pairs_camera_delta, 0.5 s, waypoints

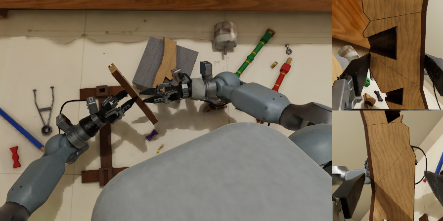R -76 -45 957, -97 15 -19, -24 -35 91, 78. L -109 -54 941, 80 -60 -2, 35 49 -80, 64. Camera 1203, 0 -22 -98

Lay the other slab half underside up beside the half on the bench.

R: position x=-14 y=+5 z=-3 rotation rx=+0.0 ry=+0.0 rz=-0.4 grip=-1 | L: position x=+0 y=-1 z=+0 rotation rx=-0.5 ry=-0.6 rz=+0.0 grip=-41
